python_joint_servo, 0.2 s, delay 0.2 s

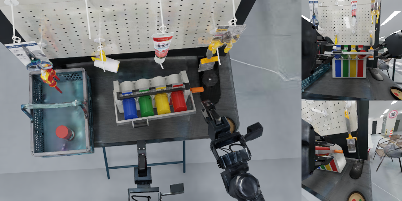R joints -7 -28 21 -96 -123 -4 -26, 569 -190 210, 85 31 -42, -42 -5 -90, 37. L joints -23 17 -85 -103 -51 85 11, 448 30 230, 100 1 -8, -8 0 -100, 33. Camera 280 4 1603, 22 -1 -97, -4 -100 0
right.servo_j([-0.117, -0.482, 0.359, -1.680, -2.141, -0.066, -0.453])
right.gripper.move(0.037)
left.servo_j([-0.396, 0.300, -1.478, -1.805, -0.891, 1.481, 0.192])
left.gripper.move(0.033)

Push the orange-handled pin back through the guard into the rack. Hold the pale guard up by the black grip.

right.servo_j([-0.109, -0.487, 0.353, -1.688, -2.142, -0.071, -0.455])
right.gripper.move(0.038)
left.servo_j([-0.320, 0.299, -1.446, -1.803, -1.059, 1.454, 0.088])
left.gripper.move(0.034)
